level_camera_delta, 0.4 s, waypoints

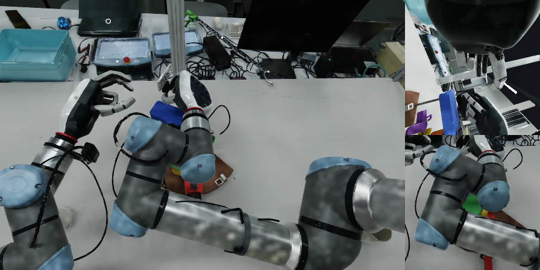R -85 573 500, -84 38 39, 41 -3 91, 19, tips -29 118 186, -30 152 188, -52 159 185, -19 106 114, -62 116 85. L -186 488 421, 84 -50 23, 26 -1 -96, 59, tips -66 -93 182, -64 -170 185, -84 -159 173, -37 -102 119, -79 -117 77. Camera 844, 4 86 50, 100 -5 0

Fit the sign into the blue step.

R500505500500500500481t500499500i500500500m500500500r500500500 L500500500500500500501t500500500i500502500r500500500
